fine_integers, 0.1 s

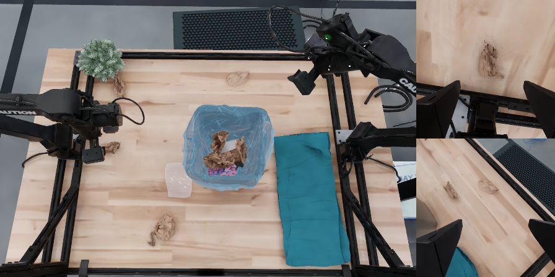R 176 -246 249, 36 45 -82, 78 -62 0, 80. L 7 338 111, 0 1 -100, -98 -19 0, 74. Camera -298 11 1019, 32 0 -95, 1 -100 1
17641,-24579,24913,-24973,-12002,-7824,7950,663,33764,11094,-24129,19946,112,7398

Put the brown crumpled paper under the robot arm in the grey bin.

17645,-24578,24902,-24976,-11996,-7802,7936,303,33897,7979,-24203,19858,111,7960
